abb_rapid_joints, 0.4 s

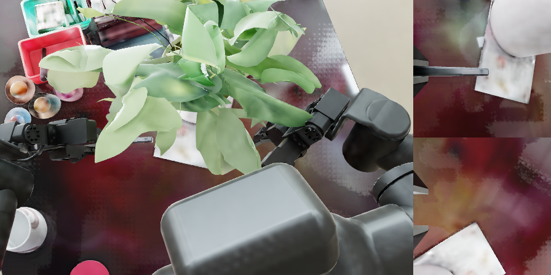R joints 20 -51 21 -134 38 12 67, 222 -150 91, 4 40 -92, 87 43 23, 37. L joints -15 47 -35 -93 -9 -2 -69, 361 174 60, -8 -58 -81, -96 27 -10, 12. Camera 77 35 1153, 19 -7 -98, -34 -94 0
T_ROB_R: MoveAbsJ [20.1,-51.3,21.0,-134.0,37.5,11.7,67.2], vmax, fine, tool0;
T_ROB_R: g_MoveTo 36.9;
T_ROB_L: MoveAbsJ [-15.1,46.9,-34.7,-93.3,-9.4,-1.6,-69.5], vmax, fine, tool0;
T_ROB_L: g_MoveTo 12.2;

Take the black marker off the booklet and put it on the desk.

T_ROB_R: g_MoveTo 35.9;
T_ROB_L: MoveAbsJ [-13.9,48.2,-32.6,-89.3,-8.0,-4.1,-67.9], vmax, fine, tool0;
T_ROB_L: g_MoveTo 0.0;
